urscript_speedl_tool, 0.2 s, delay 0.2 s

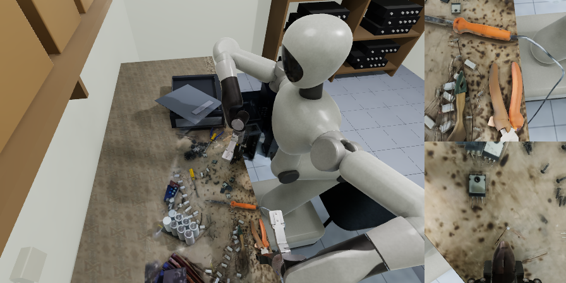R 112 933 692, -7 99 -13, -90 -1 43, 23. L 200 872 220, -6 90 43, 99 1 13, 48. Camera 990, 0 75 66, 100 0 0

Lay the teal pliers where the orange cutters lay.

speedl(in_tool([-0.060, 0.108, -0.006, -0.08, 0.00, 0.65]), a=5) # right
rq_move(255) # right
speedl(in_tool([0.000, 0.000, 0.000, 0.00, 0.00, 0.00]), a=5) # left
rq_move(76) # left
